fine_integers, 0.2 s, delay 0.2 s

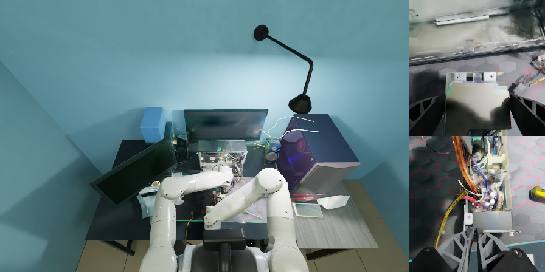R 293 -4 60, 40 -8 -91, -18 -98 0, 5. L 495 -64 53, 34 -6 -94, -17 -98 0, 68. Camera -50 56 1165, 65 -1 -76, -3 -100 -1
29350,-387,6027,30207,-2695,6462,479,49452,-6379,5271,30520,-2682,5454,6775

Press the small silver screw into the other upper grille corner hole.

29302,-514,6021,30150,-2764,6635,1643,49139,-6604,5215,30502,-2809,5361,2685
